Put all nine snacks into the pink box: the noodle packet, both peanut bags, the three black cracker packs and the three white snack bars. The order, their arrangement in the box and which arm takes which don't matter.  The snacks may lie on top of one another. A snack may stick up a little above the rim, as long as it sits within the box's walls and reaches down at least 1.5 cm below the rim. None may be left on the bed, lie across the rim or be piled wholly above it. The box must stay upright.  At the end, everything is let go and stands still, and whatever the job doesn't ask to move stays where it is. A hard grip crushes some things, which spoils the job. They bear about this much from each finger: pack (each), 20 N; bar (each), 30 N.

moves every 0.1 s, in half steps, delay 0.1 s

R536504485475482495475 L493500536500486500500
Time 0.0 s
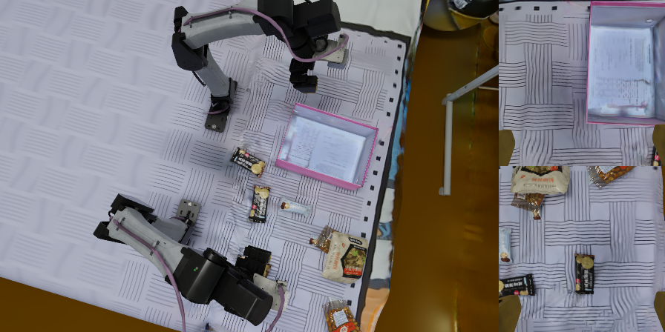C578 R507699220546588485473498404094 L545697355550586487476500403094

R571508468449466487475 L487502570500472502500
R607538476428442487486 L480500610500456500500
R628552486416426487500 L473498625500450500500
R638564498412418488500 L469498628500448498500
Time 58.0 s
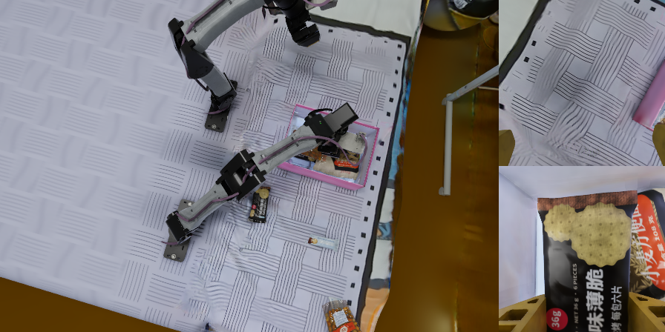C578 R575759322550586502473518405051 L539697391550586513527499404094

R509512502
R507510503
R507510503
R507512503
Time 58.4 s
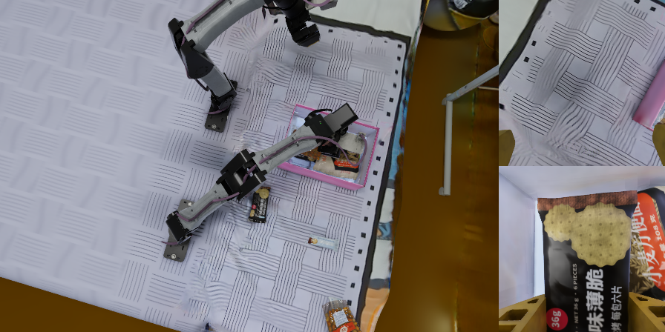C578 R575760322550586502473518405051 L539697391550586513527499404094

R507510503
R504508501
R502504500
hold
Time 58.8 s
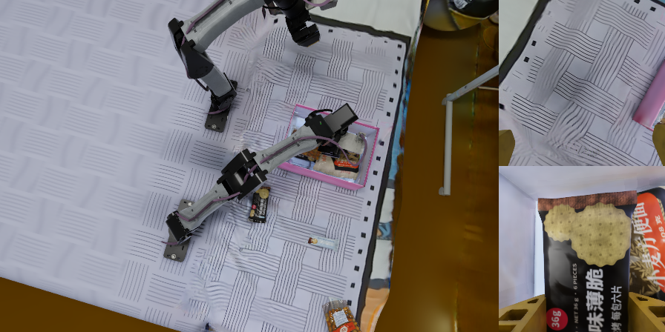C578 R576761323551586503473519406051 L539697391550586513527499404094

hold
hold
R502500498498502500514
R500498498500502500511
R500496498500502500506
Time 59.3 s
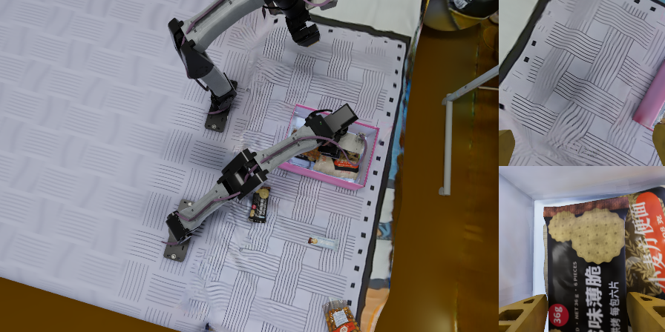C578 R576763322550586502473518405059 L539697391550586513527499404094

R500488498
R500486500
R502486500
R505448507504496491500
R510410512507490484500
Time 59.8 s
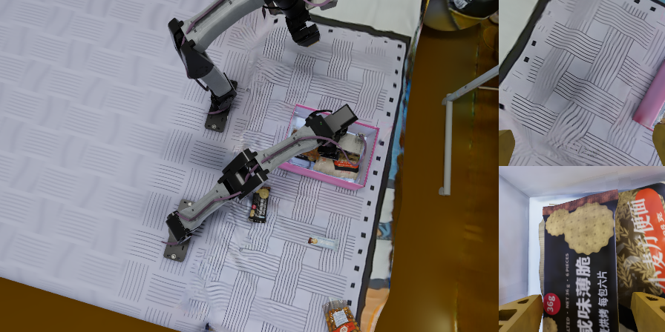C578 R576763322550587501473517405062 L539697391550586513527499404094

R493364507510472478500
R476320501513454471500
R430330473504420477500
R405364449497394482500
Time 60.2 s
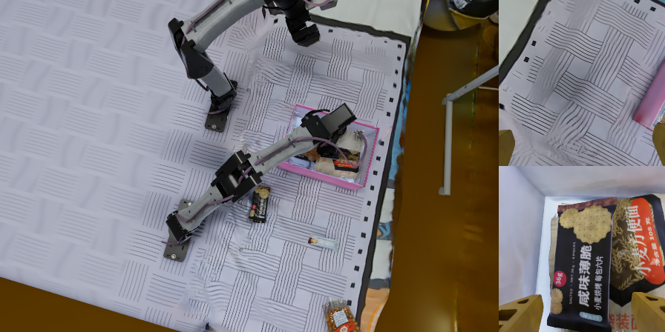C578 R570748321553584511490519402062 L539697391550586513527499404094

R370432415485380497500
R349484398477376508500
R339512400478374510500
R336514407481372510500
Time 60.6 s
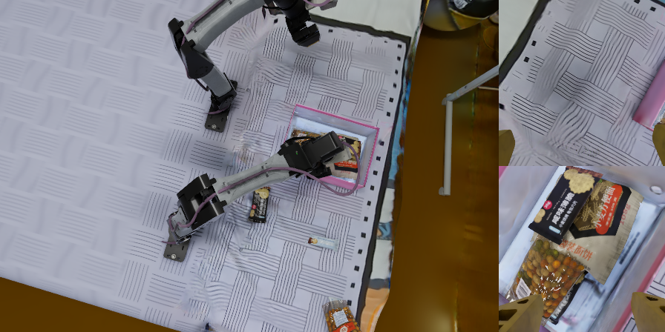C578 R549741301539588525539508409062 L539697391550586513527499404094

R341514412486374503500
R345518413492376500500
R350532414493380497500
R356542417495382497500
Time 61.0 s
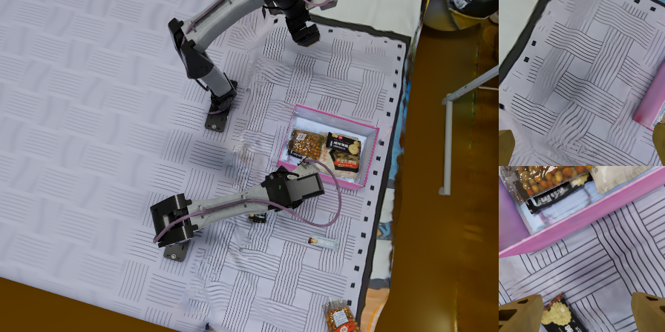C578 R527745282520593532581503441062 L539697391550586513527499404094

R372546426498398498500
R388546436498412500500
R419534456502440500500
R440526471504464499500
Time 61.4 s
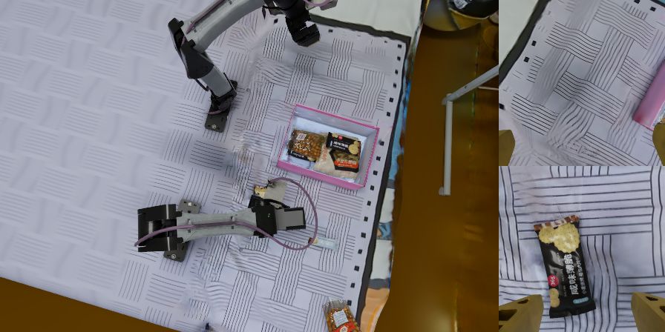C578 R512754268506595531597501477062 L539697391550586513527499404094

R461510489506478499500
R474502501508488499500
R483496507508492500500
R481498510508494500500
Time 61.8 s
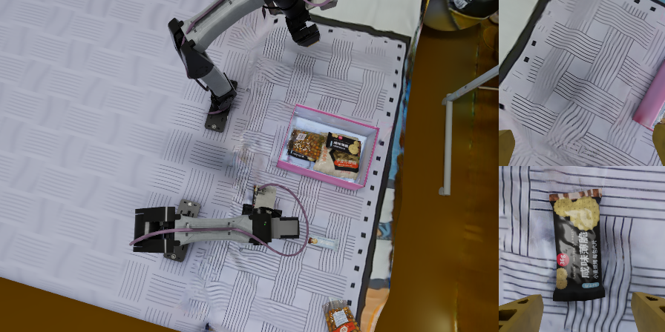C578 R509755266505595530599500484062 L539697391550586513527499404094

R481498510509496502500
R481498510509498502500
R485496509509498502500
R487496508509500502500
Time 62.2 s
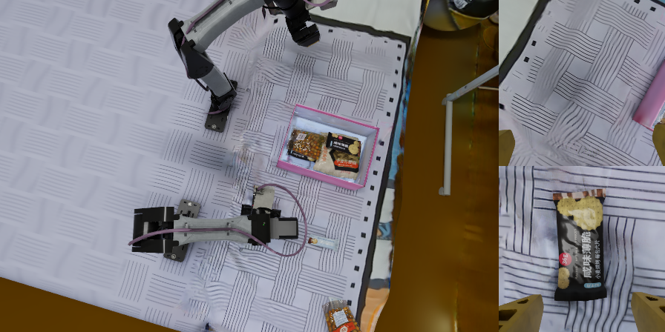C578 R508755266505595531599500485062 L539697391550586513527499404094

R491498508507500503500
R493500505
R496500503
hold
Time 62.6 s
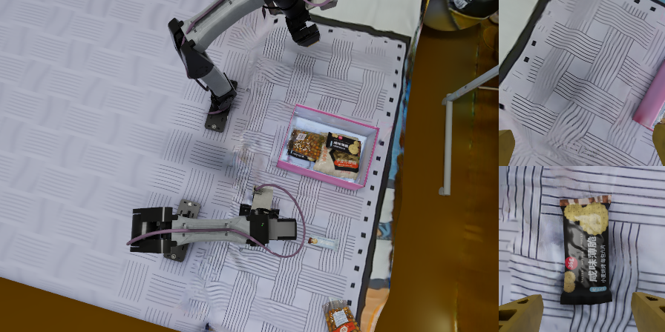C578 R507755267504594534599501486062 L539697391550586513527499404094

hold
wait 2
R520518506499502494504
R537536515499506486500
R539558523499504486500
